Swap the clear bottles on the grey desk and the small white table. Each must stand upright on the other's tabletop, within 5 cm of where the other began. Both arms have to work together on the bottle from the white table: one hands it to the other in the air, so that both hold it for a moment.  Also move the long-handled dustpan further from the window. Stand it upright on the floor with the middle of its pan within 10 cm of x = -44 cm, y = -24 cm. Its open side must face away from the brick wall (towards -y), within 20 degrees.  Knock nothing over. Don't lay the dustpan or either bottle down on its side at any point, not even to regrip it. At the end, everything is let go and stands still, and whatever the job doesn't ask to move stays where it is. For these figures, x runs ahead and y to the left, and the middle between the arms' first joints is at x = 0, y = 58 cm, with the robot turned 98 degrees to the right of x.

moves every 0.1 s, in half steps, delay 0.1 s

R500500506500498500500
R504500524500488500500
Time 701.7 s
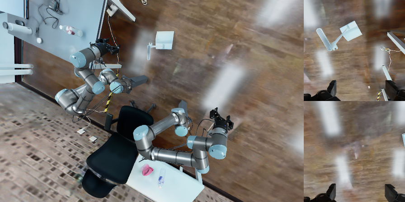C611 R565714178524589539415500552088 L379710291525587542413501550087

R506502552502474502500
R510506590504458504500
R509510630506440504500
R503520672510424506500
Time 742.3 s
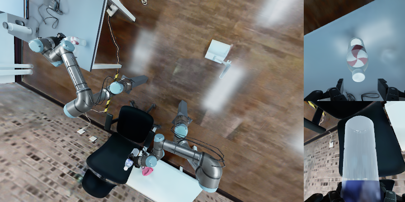C611 R390709046421539453551500414063 L242731306471591531427500431065

R471474712500550500490
R487476714500552500490
R499476726500556500490
R511476730500558500490
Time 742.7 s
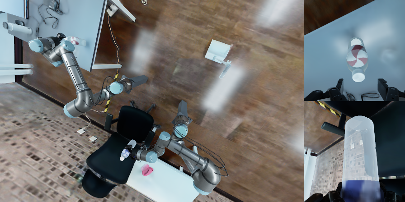C611 R386705073412539472531500405063 L242731306471591531427500431065

R523478720500558502490
R531480702498554502490
R535482678498550502490
R537486654498544502490
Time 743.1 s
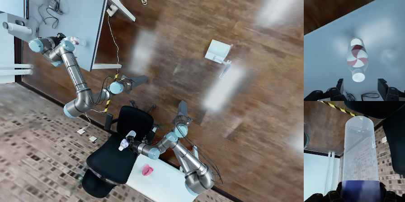C611 R388702099408538493507500400063 L242731306471591531427500431065

R535488626500538502490
R532492598500530500490
R524494570500522500490
R516498544500514500490
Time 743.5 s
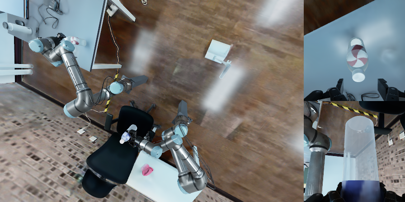C611 R392701116408538508491500400063 L242731306471591531427500431065

R510498524500508500490
R504498512
R502500506
hold
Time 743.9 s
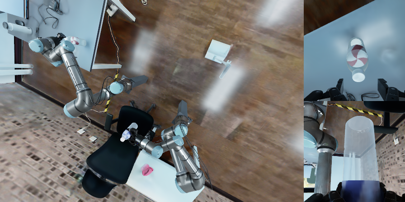C611 R393701120408538513486500401063 L242731306471591531427500431065

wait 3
R498498508
R492492536500504500490
R482482578500510500490
R471474632500518500490
R465468690500526500490
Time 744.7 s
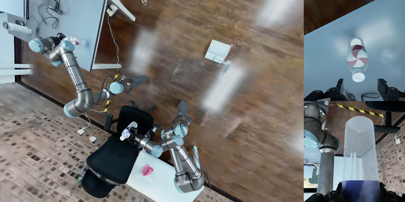C611 R393700124408538514484500401063 L242731306471591531427500431065

R463468748500536500490
R471476708500530500490
R477482748500534500490
R489494786500538500490
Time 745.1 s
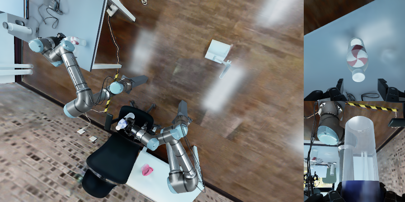C611 R388696148411538525473500404063 L242731306471591531427500431065

R495498736500530500490
R507510780500536500490
R509512708500526500490
R525526756500532500490
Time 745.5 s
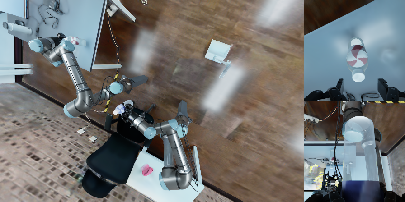C611 R387696179415538537459500409063 L242731306471591531427500431065

R545544796500538500490
R541540746500532500490
R561560778500536500490
R549548704500526500490
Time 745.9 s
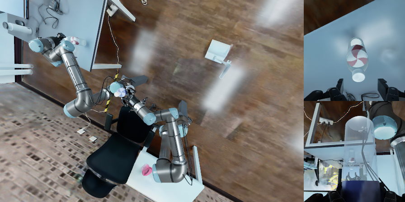C611 R391700210421538549447500415063 L242731306471591531427500431065

R569564730502530500490
R585580744502532500490
R573568698502526500490
R583578702500528500490
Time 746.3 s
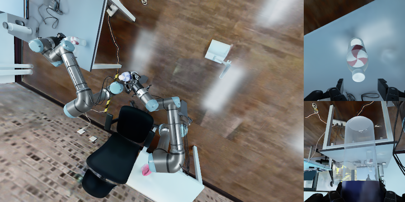C611 R399707238428538558437500422063 L242731306471591531427500431065

R587580686500526500490
R585578670500524500490
R571566636500520500490
R550546592500512500490
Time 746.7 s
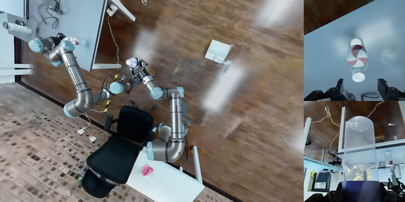C611 R409717261435538566429500430063 L242731306471591531427500431065

R530528554500508500490
R516514528
R508508514
R502504508
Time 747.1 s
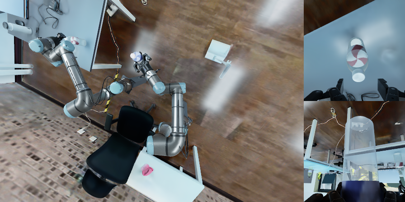C611 R413721269438538568426500433063 L242731306471591531427500431065

R500502504
R500500504
hold
hold
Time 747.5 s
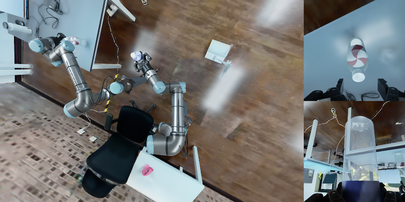C611 R414721270438538569426500433063 L242731306471591531427500431065

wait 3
L506500504
L524494516500506500500
L554486534500512500500
L592478554500520500500
L632466575500528500500
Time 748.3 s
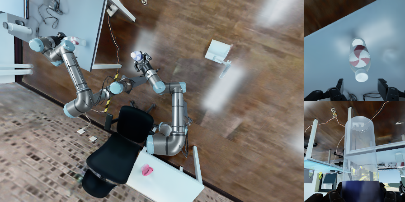C611 R414721270438538569426500433063 L244731308472591531426500433065

L674456591500536500500
L716448597500544500500
L754440597500552500500
L704452573500542500500
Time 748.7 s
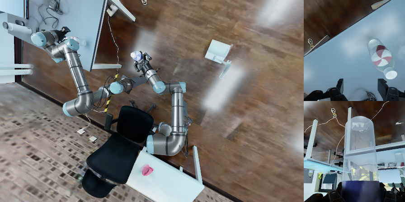C611 R414721270438538569426500433063 L264726318476591535417500444065

L728446563500546500500
L754442549500550500500
L706452535500540500500
L742446523500548500500
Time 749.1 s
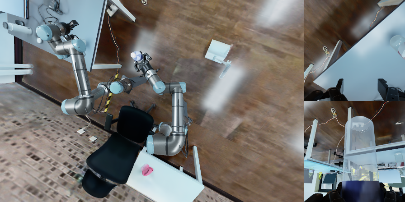C611 R414721270438538569426500433063 L292720327484591539408500462065

L770440503500554500500
L720452497500544500500
L748444477500552500500
L768440453500558500500
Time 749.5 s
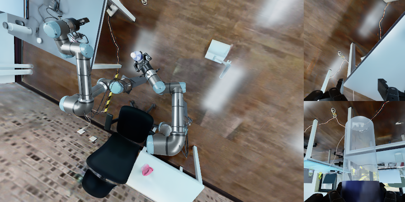C611 R414721270438538569426500433063 L321714329492591541402500481065

L714450455500548500500
L734446431500554500500
L742442405502560500500
L692454419502548500500
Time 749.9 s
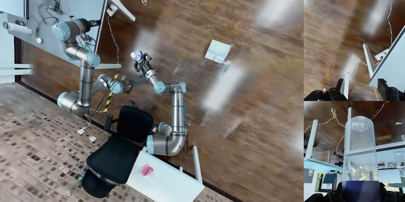C611 R414721270438538569426500433063 L350708324501591541400500503065

L704450395502554500500
L703448373500556500500
L709444347500562500500
L663456373500550500500
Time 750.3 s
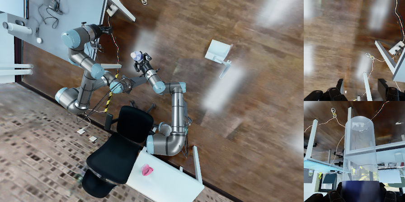C611 R414721270438538569426500433063 L376702311511591541403500526065

L651456361500552500500
L637458353500552500500
L629456341500556500500
L617456336500556498500
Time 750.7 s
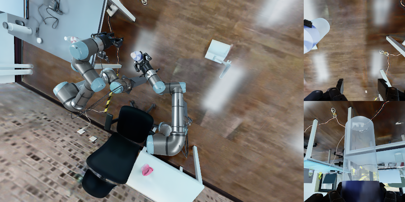C611 R414721270438538569426500433063 L395696294519591537412500547065

L599460342500552498500
L581466356500548498500
L561470376500540500500
L544476400500532500500
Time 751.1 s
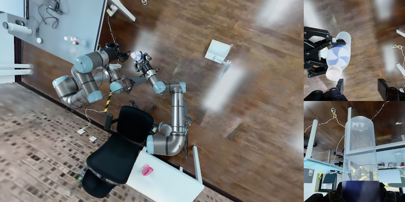C611 R414721270438538569426500433063 L408691276528591532424500565065

L530482428500524500500
L518488454500514500500
L510494474500508500500
L504496488
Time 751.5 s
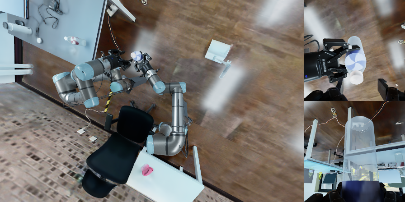C611 R414721270438538569426500433063 L413689266531591528432500573065

L502498494
hold
hold
hold
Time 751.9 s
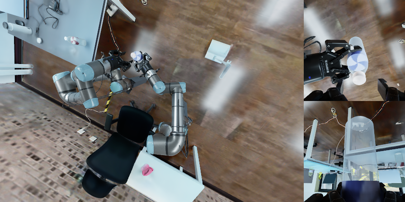C611 R414721270438538569426500433063 L413689265531591528433500574065

hold
L504508504
L506516506
L506516506
L508524506
L508526508
L510528508
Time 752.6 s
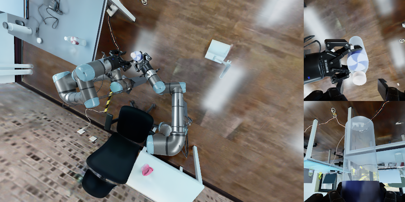C611 R414721270438538569426500433063 L414690265531591528433500574065

L508524506
L508524506
L508522506
L506522506
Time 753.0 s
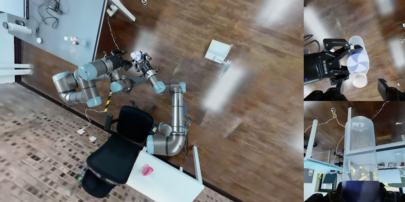C611 R414721270438538569426500433063 L415693266531591528433500574065

L506522506
L506520506
L506520504500500500495
L506518504500500500495
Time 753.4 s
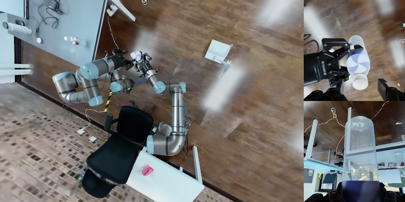C611 R414721270438538569426500433063 L415695267531591528433500574065

L506516504500500500495
L504514504
L504514504
L504514504
